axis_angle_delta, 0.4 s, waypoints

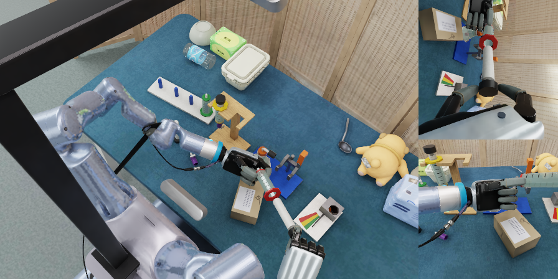R 245 -265 256, 78 48 -39, 38 13 92, 29, tips 3 73 131, 5 126 139, -7 87 84, -25 86 81, -44 91 80. L 338 -94 191, -29 -81 50, 69 -54 -48, 29, tips -1 68 136, 1 121 144, 11 83 87, 29 84 82, 48 90 80. Camera -112 -302 1196, 38 34 -86, 67 -74 0

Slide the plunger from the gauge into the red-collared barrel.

right position: 0.0 0.0 0.0; gripper: 0.0; thumb: 0.0 0.0 0.0; index: 0.0 0.0 0.0; ring: 0.0 0.0 0.0; little: 0.0 0.0 0.0
left position: 0.0 -0.4 0.3; rotation: -0.95 0.28 -0.13 1.0; gripper: 0.0; thumb: 0.0 0.0 0.0; index: 0.0 -0.1 0.0; ring: 0.0 0.0 0.0; little: 0.0 0.0 0.0
